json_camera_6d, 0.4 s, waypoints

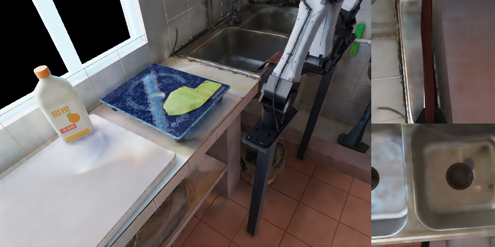R 466 -703 1008, -25 47 85, 66 -56 50, 98. L 403 -263 969, -35 -38 85, 25 84 48, 3. Camera 542, -12 -73 -68
{"right": {"position": [0.466, -0.703, 1.008], "rotation": [-0.707, -0.687, 0.168, 0.660, -0.557, 0.504], "gripper": 0.098}, "left": {"position": [0.403, -0.263, 0.969], "rotation": [0.900, -0.385, 0.202, 0.253, 0.841, 0.479], "gripper": 0.003}}

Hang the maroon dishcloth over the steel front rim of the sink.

{"right": {"position": [0.466, -0.703, 1.008], "rotation": [-0.707, -0.687, 0.168, 0.660, -0.557, 0.504], "gripper": 0.098}, "left": {"position": [0.417, -0.239, 0.958], "rotation": [0.889, -0.404, 0.215, 0.217, 0.785, 0.580], "gripper": 0.000}}
